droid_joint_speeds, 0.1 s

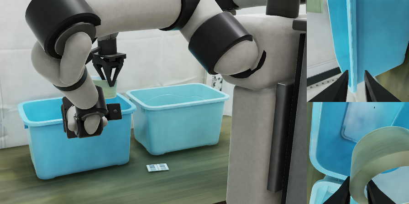R joints -83 -5 -69 -55 -1 40 -82, 527 81 254, 0 -2 -100, 98 18 -1, 21. L joints -39 91 -71 -133 -19 23 15, 421 254 198, 89 -19 -42, -41 10 -91, 22. Camera -472 627 539, 78 -56 -29, -58 -81 0

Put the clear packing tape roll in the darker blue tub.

[-0.03, -0.24, -0.01, 0.37, 0.05, -0.05, 0.02, 1.00, 0.00, 0.00, 0.00, 0.00, 0.00, 0.00, 0.00, 0.76]
